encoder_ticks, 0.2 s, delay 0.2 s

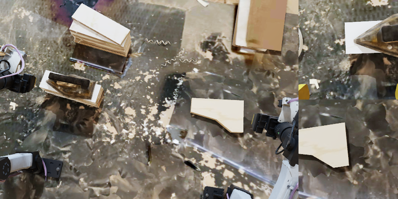R joints -13 76 98 -83 -6 -10, 274 -443 309, 49 1 -87, -1 -100 -1, 94. L joints 9 81 99 -83 5 17, 292 433 292, 42 -2 -91, -14 -99 -5, 71. Camera 37 -63 1235, 25 4 -97, 16 -99 0
1900,2918,3165,1100,1974,1930,94,2155,2969,3172,1104,2104,2241,71

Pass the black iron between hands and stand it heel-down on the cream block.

1900,2918,3165,1100,1974,1930,94,2042,3068,3263,1059,2091,2509,70
